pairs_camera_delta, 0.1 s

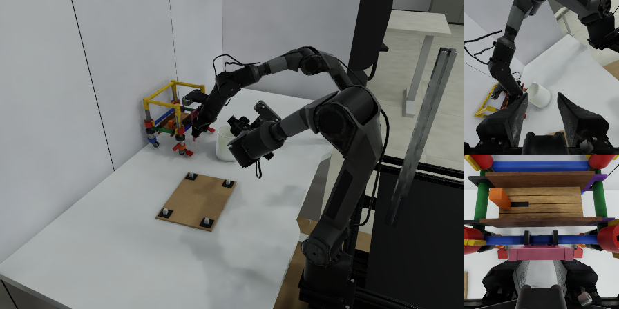R -116 -82 1209, -46 62 64, 40 -50 77, 37. L 57 -58 958, 13 -22 97, 73 68 6, 55. Camera 643, 0 -84 -55

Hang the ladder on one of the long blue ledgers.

R: position x=+0 y=+2 z=+2 rotation rx=-0.1 ry=+0.1 rz=+0.4 grip=-7 | L: position x=+0 y=+0 z=+0 grip=+1
